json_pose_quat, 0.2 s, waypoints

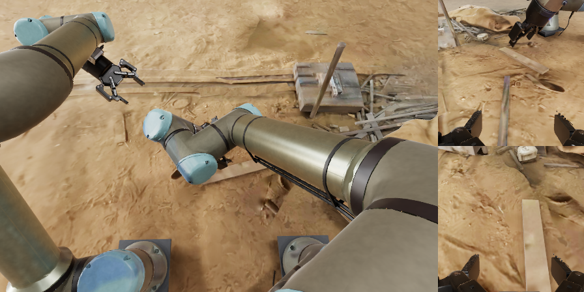R 358 -12 116, 13 -54 -83, -97 -24 0, 88. L 556 302 169, -40 -73 -55, -87 49 -1, 87. Camera 72 23 809, 40 -2 -92, -2 -100 1
{"right": {"position": [0.358, -0.012, 0.116], "rotation": [0.182, 0.754, -0.588, 0.229], "gripper": 0.088}, "left": {"position": [0.556, 0.302, 0.169], "rotation": [0.409, 0.443, -0.759, 0.246], "gripper": 0.087}}

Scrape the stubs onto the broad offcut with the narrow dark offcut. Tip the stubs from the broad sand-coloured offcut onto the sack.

{"done": true}
